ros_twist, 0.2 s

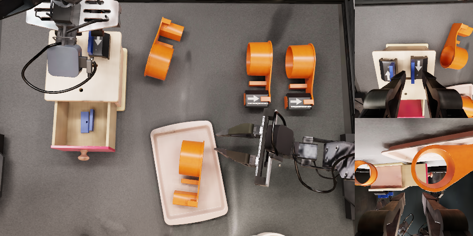R 67 -97 89, 16 94 -30, -98 18 5, 25. L 270 161 175, 1 -1 -100, -3 -100 1, 27. Camera 0 3 833, 16 -2 -99, 0 -100 2

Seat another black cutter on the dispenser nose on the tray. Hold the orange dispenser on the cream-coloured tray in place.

right_twist: {linear: {x: -0.004, y: -0.005, z: 0.091}, angular: {x: -0.39, y: 1.10, z: -0.50}}
right_gripper: {position: 0.063}
left_twist: {linear: {x: 0.000, y: 0.000, z: 0.000}, angular: {x: 0.00, y: 0.00, z: 0.00}}
left_gripper: {position: 0.028}
